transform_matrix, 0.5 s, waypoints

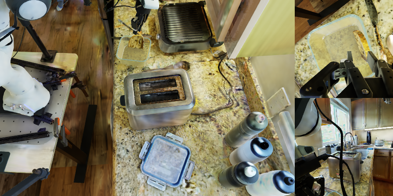R 497 307 125, -26 -16 -95, 45 85 -26, 33. Camera 578 -461 883, -2 46 -89, 100 3 -1
matrix: -0.855 0.449 -0.261 0.497 0.496 0.854 -0.158 0.307 0.152 -0.265 -0.952 0.125; gripper: 0.033

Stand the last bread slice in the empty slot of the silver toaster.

matrix: -0.948 0.102 -0.303 0.516 0.177 0.956 -0.234 0.329 0.266 -0.275 -0.924 0.124; gripper: 0.034
